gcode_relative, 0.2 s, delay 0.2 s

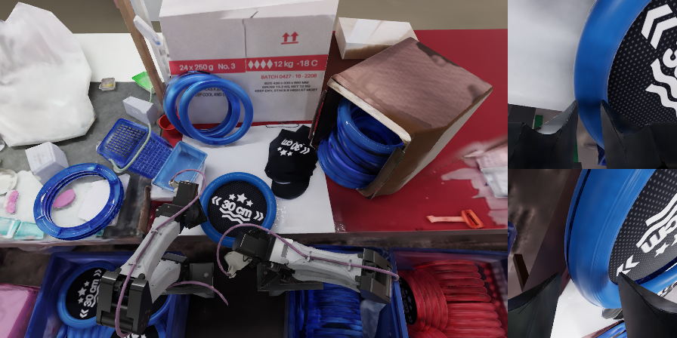R 123 -84 39, 42 26 -87, 74 46 49, 56. L 188 127 50, 39 -7 -92, 32 -93 20, 22. Camera -122 -49 995, 48 -2 -88, -3 -100 1

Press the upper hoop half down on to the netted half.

T1 G91 G1 X12.9 Y-20.4 Z5.7 A-3.6 B5.4 C0.6 S56.2
T2 G91 G1 X-0.1 Y-0.1 Z-0.8 A0.0 B0.0 C0.0 S21.8
